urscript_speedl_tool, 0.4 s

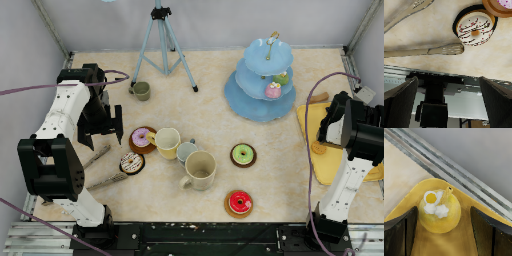R 528 955 594, 74 31 60, 64 -1 -77, 66. L -293 834 425, 0 100 -5, 98 1 20, 79. Camera 979, -3 87 49, 100 4 0

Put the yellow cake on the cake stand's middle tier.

speedl(in_tool([-0.001, -0.001, -0.001, -0.01, 0.00, 0.00]), a=5) # right
rq_move(117) # right
speedl(in_tool([0.000, 0.000, 0.000, 0.00, 0.00, 0.00]), a=5) # left
rq_move(29) # left
